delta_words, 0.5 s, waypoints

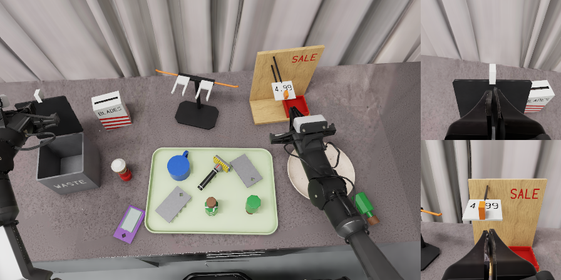R 200 635 406, -17 12 98, 99 0 17, 0. L -433 572 375, -17 50 85, 98 1 19, 0. Camera 848, -2 89 46, 100 2 0

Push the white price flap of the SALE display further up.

R left 9 down 19 away 13 tipaway 2 L down 1 away 1 tipaway 0
